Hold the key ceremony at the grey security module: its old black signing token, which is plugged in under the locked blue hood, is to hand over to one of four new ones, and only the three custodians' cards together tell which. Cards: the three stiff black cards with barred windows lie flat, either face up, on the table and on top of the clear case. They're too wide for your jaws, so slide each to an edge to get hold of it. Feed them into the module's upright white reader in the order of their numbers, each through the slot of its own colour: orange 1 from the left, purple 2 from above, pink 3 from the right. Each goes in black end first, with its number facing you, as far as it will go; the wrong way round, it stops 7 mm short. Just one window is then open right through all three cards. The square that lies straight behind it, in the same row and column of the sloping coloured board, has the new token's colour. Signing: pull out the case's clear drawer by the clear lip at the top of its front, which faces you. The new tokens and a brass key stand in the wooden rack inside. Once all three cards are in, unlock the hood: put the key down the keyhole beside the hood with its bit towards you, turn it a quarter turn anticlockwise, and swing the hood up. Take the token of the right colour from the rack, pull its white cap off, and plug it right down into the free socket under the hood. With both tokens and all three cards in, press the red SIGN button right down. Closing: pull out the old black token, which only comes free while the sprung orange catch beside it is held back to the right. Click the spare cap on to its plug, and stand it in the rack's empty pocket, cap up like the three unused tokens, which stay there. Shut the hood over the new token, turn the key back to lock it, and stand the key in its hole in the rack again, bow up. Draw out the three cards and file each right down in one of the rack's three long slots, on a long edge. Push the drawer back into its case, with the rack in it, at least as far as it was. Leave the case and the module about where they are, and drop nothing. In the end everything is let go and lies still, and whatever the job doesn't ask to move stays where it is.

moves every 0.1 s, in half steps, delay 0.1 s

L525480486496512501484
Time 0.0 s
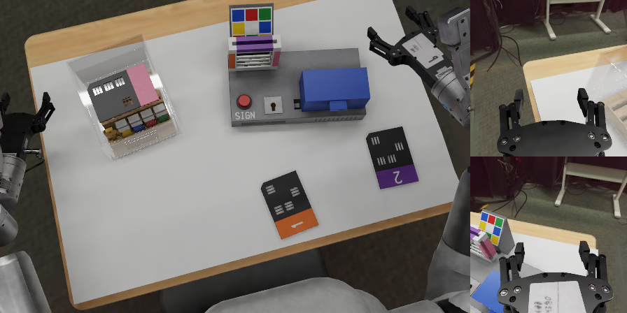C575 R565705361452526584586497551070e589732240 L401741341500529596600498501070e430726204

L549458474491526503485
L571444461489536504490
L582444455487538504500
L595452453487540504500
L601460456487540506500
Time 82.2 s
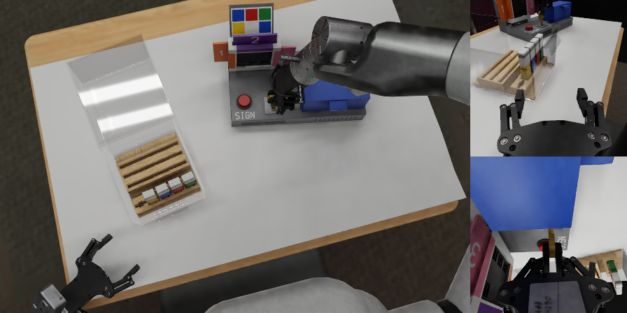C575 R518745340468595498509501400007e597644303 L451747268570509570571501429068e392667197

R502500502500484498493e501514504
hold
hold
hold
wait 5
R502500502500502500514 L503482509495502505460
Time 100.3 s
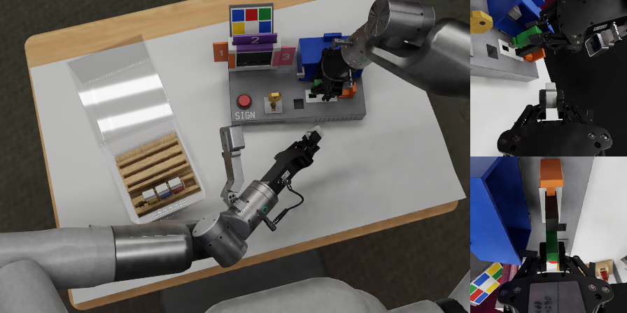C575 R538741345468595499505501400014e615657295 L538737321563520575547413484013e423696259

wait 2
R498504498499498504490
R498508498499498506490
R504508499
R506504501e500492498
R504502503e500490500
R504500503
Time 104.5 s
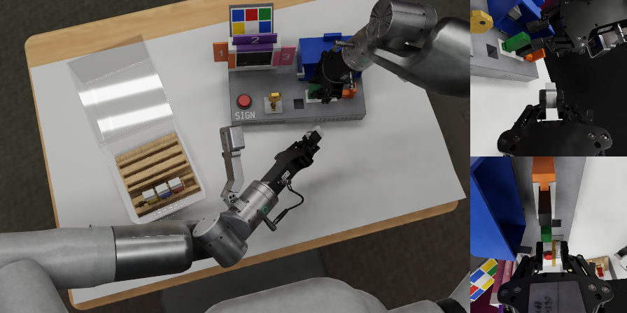C575 R535737342467594498505500400022e612651296 L538737321563520575547413484013e423696259

R402474470501494494500
R389504484501498496500
R390538490499500496500
R397554499501502494500
R425560498501502492500
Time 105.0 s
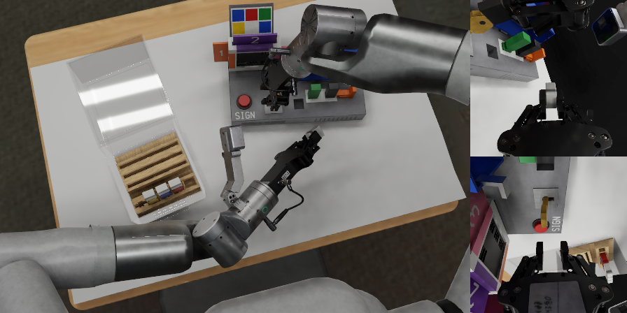C575 R508741339473596499506501400022e595651305 L538737321563520575547413484013e423696259

R444558495501500492500
R472552495
R488546496
R498532500
R500522500
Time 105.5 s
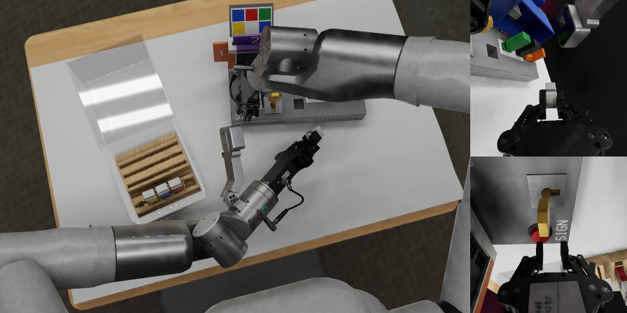C575 R503752338475597499506501400022e585657309 L538737321563520575547413484013e423696259

R500516500
R500518500
R500512500
R500506500
R500506500
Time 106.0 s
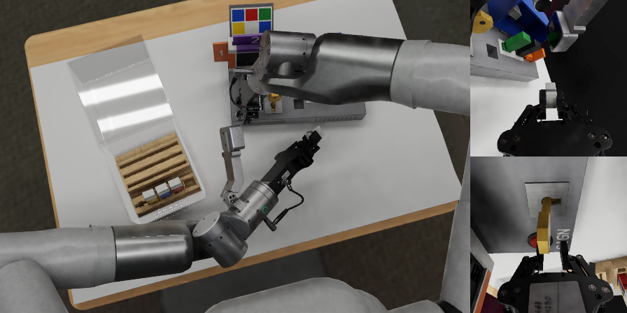C575 R503754338475597499506501400021e585658309 L538737321563520575547413484013e423696259

R500504498
R500504498
R500506498
R500506498
R500504498
R500504498
R500504498
R500504498
R500504498
R500504498
R500484498
R501462496
R512436500
R523420506500500498500
R562422516503500494500 L517512519
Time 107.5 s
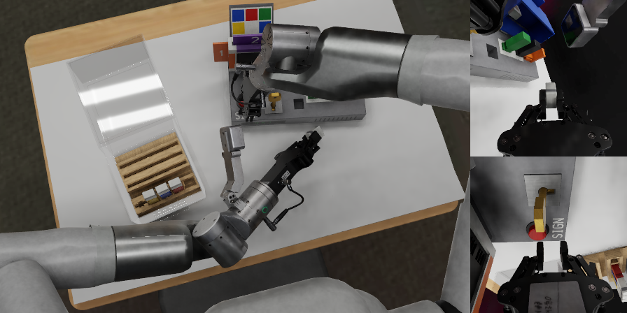C575 R505744338476597498506500400021e589653307 L538737321563520575547413484013e425697259

R594432520506500491500 L534526540
R620454524504502490500 L548536555
R624466525502502490500 L551538561
R624492525500504490500 L544530552
R615508525502502490500 L536520542
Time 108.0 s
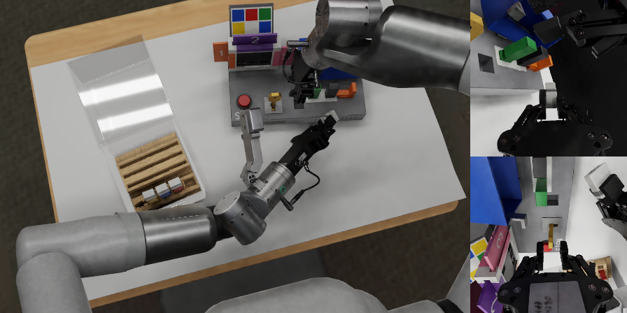C575 R536735344486599500507501400021e603643300 L549746334563520575547413483013e436702263

R590518517499502492500e530486479 L529514535e535520500
R567518511499502494500e516490486 L525508533e531520499
R535508510 L513506518
R512500504 L505502507
R500496502
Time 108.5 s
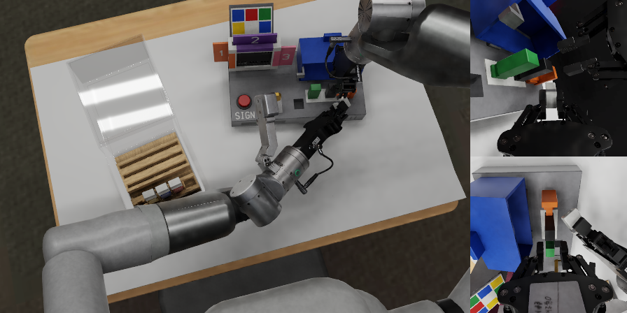C575 R547738345490599500506501400021e608641297 L553747339562520576547413484013e442705263

hold
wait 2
R500510502 L505500505
R500522502 L510504512
R500528498 L512504514
R498528498 L510504514
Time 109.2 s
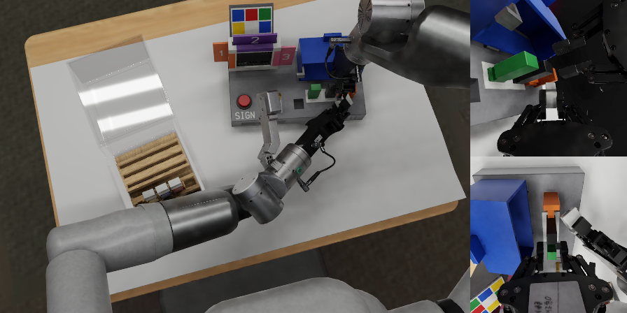C575 R548741346490599500506501400021e607643297 L555748341563520575547414483013e444705264

R498524500 L511502510
R498520500 L509502506
R498516500 L510502502
R498514500 L510502502e510512491
R498514500 L510500502e508514491
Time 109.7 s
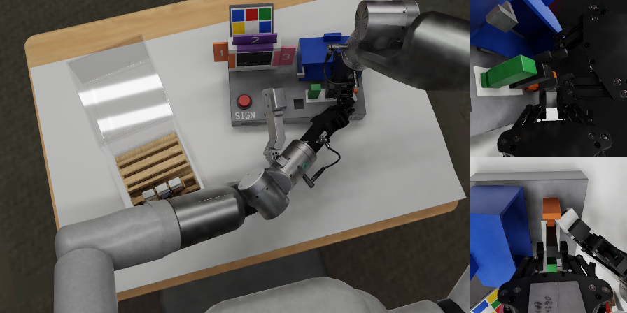C575 R548745346490599500506501400021e607645298 L557748342563520575548414483013e447706264

R498514500 L510500502
R496508499 L506500501
R496504499
hold
hold
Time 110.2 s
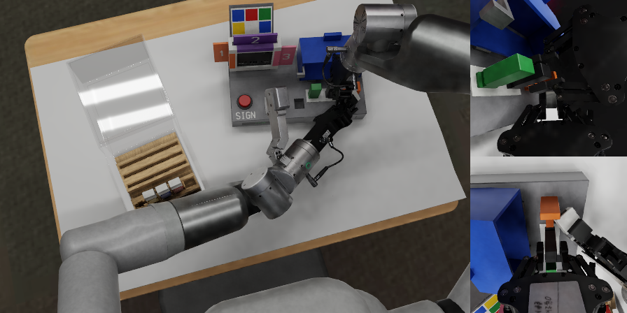C575 R547747346490599500506501400021e606646299 L558748343562520576547413484013e448707263

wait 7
R500500500500500500479 L504500499
R500500500500500500479 L506500499
R500500500500500500486 L504500499
R500500498500500500486 L505500497
R500494498500500500486 L505500497
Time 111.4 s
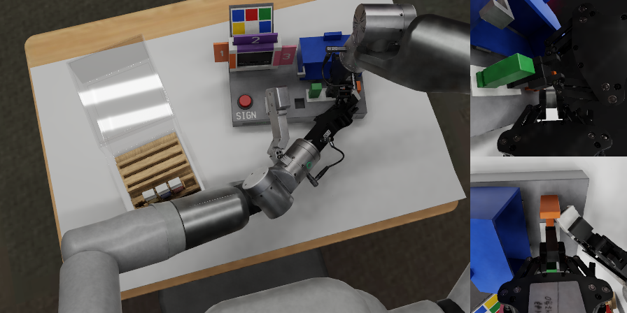C575 R547747346490599501506501400014e606645299 L558748343562520576548414484013e448707263

R500488498 L505500497
R500484498 L505498497
R500482498 L503498496
R500490498 L503498496
R500496498 L502498498
hold
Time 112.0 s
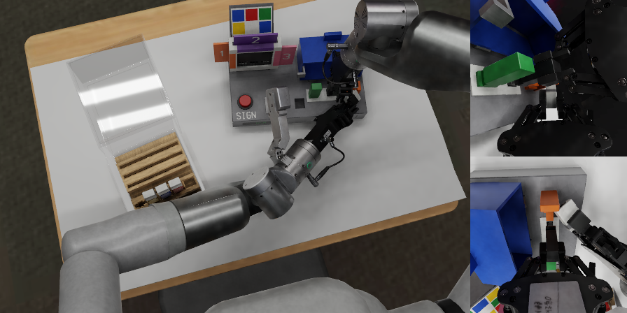C575 R547744346490599501506501400014e607644298 L558748343562520576548414484013e448707263

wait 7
R500488500
R500476500
R502466502 L494500497
R502464502 L488500496
R505456497497504504490 L476498488
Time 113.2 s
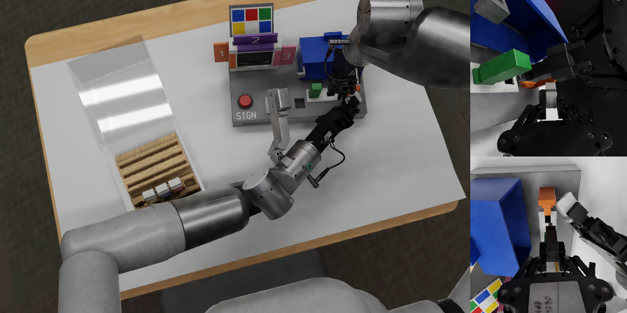C575 R547738345489599500506500400014e609642296 L559747341564519575546413483013e446707263

R508448489493506507490 L462498482
R506438475483516515490 L458496471e455506478
R500432462476524522490 L455492466e452506474
R488432464476528533490 L445476454501500496490
R475434467477530539490 L436458447505502495490
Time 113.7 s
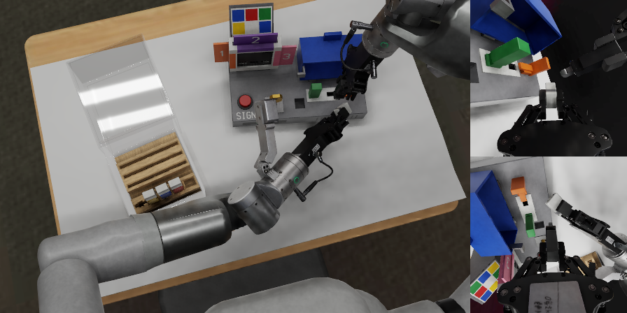C575 R546721336468593484489480403014e617642289 L549742331565517574545413481013e433705257

R464442470477532543490 L418450444507502497490
R456448474476530545490 L410446445507504497490
R449460475476528545490 L396450452506506499490e394462428
R445466477476526545490 L391454460506508501490e398456416
R441472476476524547490 L381456470506508501490
